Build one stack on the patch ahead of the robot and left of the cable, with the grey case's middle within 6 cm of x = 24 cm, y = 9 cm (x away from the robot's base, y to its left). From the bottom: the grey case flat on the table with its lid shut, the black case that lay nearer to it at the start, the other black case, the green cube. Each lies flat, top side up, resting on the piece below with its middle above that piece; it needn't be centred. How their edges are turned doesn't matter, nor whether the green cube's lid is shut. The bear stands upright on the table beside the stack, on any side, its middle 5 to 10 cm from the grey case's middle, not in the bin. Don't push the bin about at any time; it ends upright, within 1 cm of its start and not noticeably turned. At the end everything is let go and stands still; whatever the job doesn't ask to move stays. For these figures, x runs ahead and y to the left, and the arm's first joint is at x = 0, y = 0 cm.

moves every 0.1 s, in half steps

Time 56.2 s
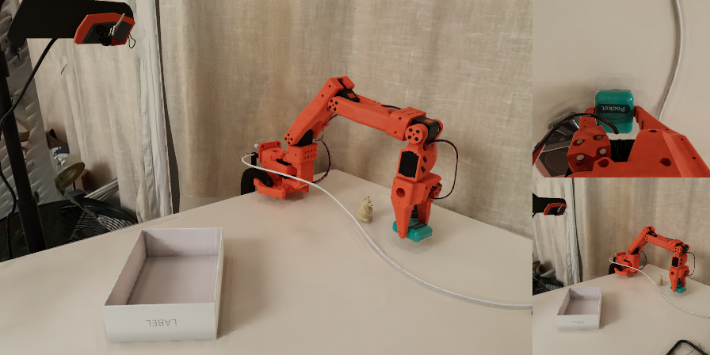C520 R555569383499600501417500444040

R513392501485496486490
R520408525484486485490
R528424542481476481490
R525458557490472489490
R518488557498474499490
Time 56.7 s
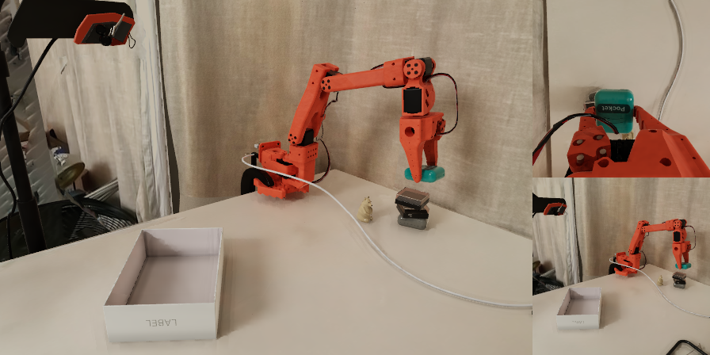C520 R560551392510599492427502432040

R511498538502482501490
R505506525502488504490
R504516524505490508490
R504512517504492505490
R502514508504496505490
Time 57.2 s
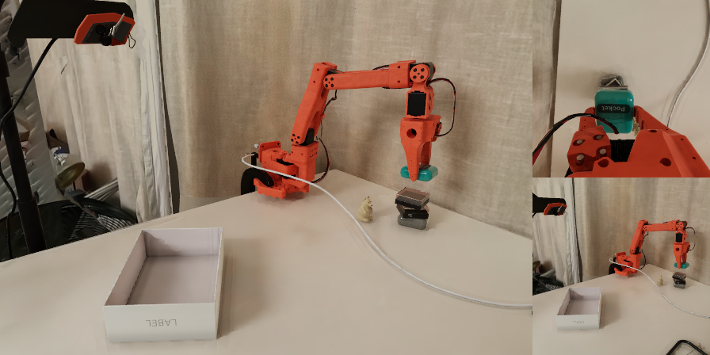C520 R562554398506600496434501425040

R501518506505496508490
R501516506504496505490
R502512504501498503490
R502512504
R501512503
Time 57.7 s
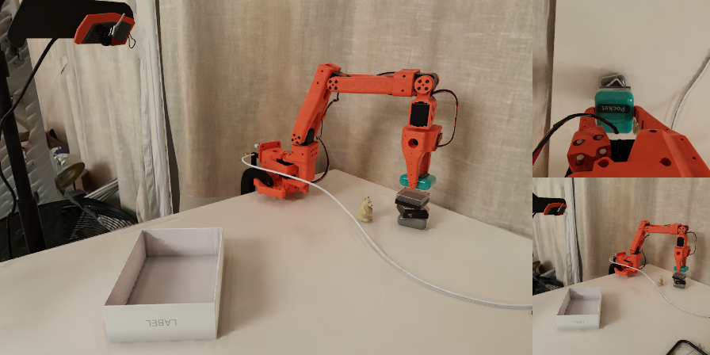C520 R562558398502600499435501424040

R501512503
R501512503
R499510502
R502502501
hold
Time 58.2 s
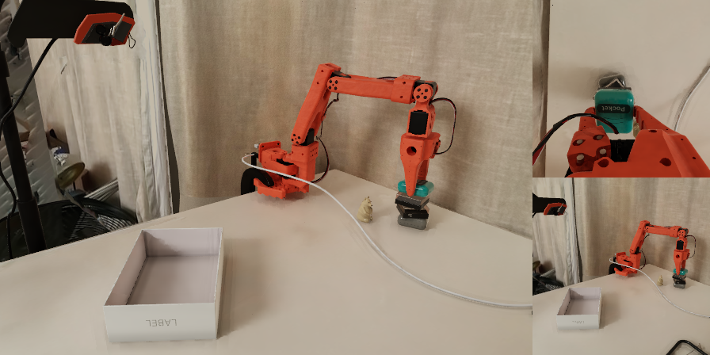C520 R561560399501600499435500424040

hold
hold
R502498501500500500514
R500498500500500500514
R500500500500500500511
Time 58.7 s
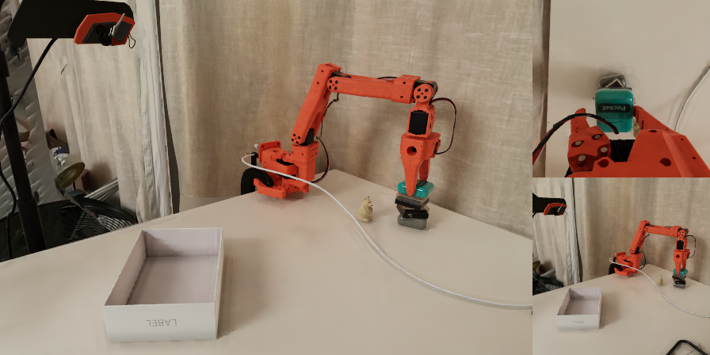C520 R561560399501600499435500424051

hold
hold
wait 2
R499478497498500499500
R496456495498502496500
R486452503495502492500
